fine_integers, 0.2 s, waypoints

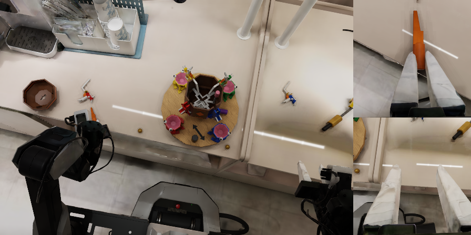R 296 -307 219, 78 2 -62, 3 -100 0, 39. L 356 348 12, 66 28 -70, 41 -91 3, 13. Camera 164 24 935, 27 5 -96, 17 -99 0
29597,-30667,21938,-28155,-443,-13656,3948,35605,34821,1191,-27092,-6033,-11458,1350

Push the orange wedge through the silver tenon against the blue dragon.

30213,-29228,21462,-27674,325,-12864,7026,35578,34812,1899,-27073,-6057,-11440,0
